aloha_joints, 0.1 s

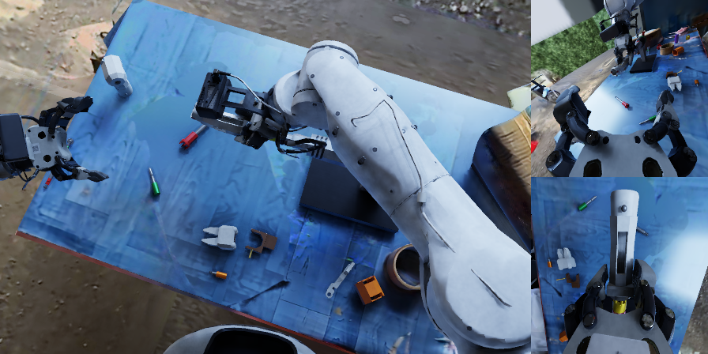R joints 7 -88 -14 -42 -1 -44 46, 544 81 143, 4 53 -85, 100 -7 0, 43. L joints 41 -29 -27 -60 79 -38 75, 463 307 197, 35 -94 5, -87 -34 -36, 120. Camera 232 -15 857, 30 5 -95, 17 -98 0
[0.717, -0.504, -0.463, -1.043, 1.384, -0.667, 1.307, 0.99, 0.128, -1.541, -0.246, -0.740, -0.013, -0.768, 0.807, 0.35]

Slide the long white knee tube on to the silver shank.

[0.717, -0.504, -0.463, -1.043, 1.384, -0.667, 1.307, 1.00, 0.135, -1.513, -0.248, -0.775, -0.016, -0.762, 0.806, 0.00]
